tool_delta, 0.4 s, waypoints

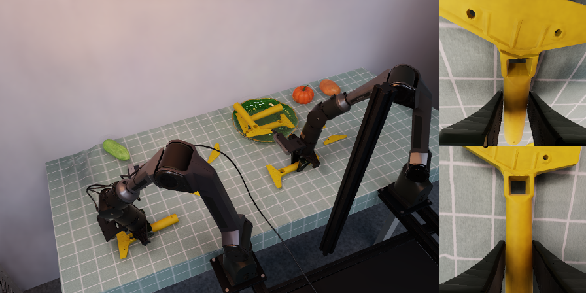R 261 999 897, -16 99 -3, -46 -5 89, 26. L -216 996 641, 27 93 25, -48 -10 87, 24. Camera 1016, 0 71 70, 100 0 0

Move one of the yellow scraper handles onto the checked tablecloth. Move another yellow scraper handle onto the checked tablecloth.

R499497504501500500515 L498502505499501500515
